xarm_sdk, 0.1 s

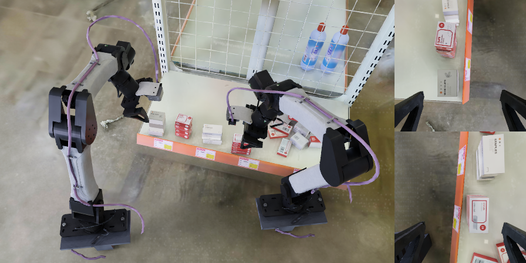R 206 -183 143, 8 35 -93, 96 -26 -1, 88. L 320 119 172, -14 -47 -87, -96 27 1, 89. Camera -377 32 1050, 56 -6 -83, -10 -99 0
right.set_servo_cartesian([205.9, -183.4, 142.5, -179.2, -21.2, 74.4])
right.set_gripper_position(835)
left.set_servo_cartesian([320.0, 119.4, 172.4, 179.6, -29.6, -105.7])
left.set_gripper_position(845)

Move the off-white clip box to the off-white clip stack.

finish()
